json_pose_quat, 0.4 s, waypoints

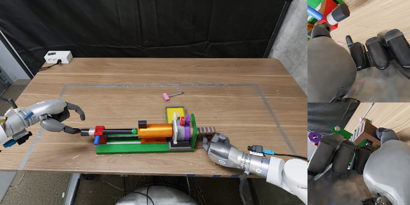R 432 -207 44, 99 3 -14, 3 -100 -3, 10, tips -51 -155 224, -50 -172 222, -27 -140 130, -8 -146 121, 9 -152 116. L 414 285 132, 1 -42 -91, 100 4 0, 39, tips -62 147 219, -62 197 219, -28 152 127, -8 158 118, 9 162 111. Camera 64 4 642, 67 3 -74, 2 -100 -2
{"right": {"position": [0.432, -0.207, 0.044], "rotation": [0.020, -0.756, -0.003, -0.654], "gripper": 0.010, "thumb": [-0.051, -0.155, 0.224], "index": [-0.050, -0.172, 0.222], "middle": [-0.027, -0.140, 0.130], "ring": [-0.008, -0.146, 0.121], "little": [0.009, -0.152, 0.116]}, "left": {"position": [0.414, 0.285, 0.132], "rotation": [0.154, 0.676, 0.705, -0.151], "gripper": 0.039, "thumb": [-0.062, 0.147, 0.219], "index": [-0.062, 0.197, 0.219], "middle": [-0.028, 0.152, 0.127], "ring": [-0.008, 0.158, 0.118], "little": [0.009, 0.162, 0.111]}}

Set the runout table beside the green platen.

{"right": {"position": [0.432, -0.207, 0.035], "rotation": [0.023, -0.759, 0.000, -0.651], "gripper": 0.001}, "left": {"rotation": [0.154, 0.676, 0.705, -0.150], "gripper": 0.041, "index": [-0.062, 0.196, 0.219], "ring": [-0.009, 0.158, 0.118]}}
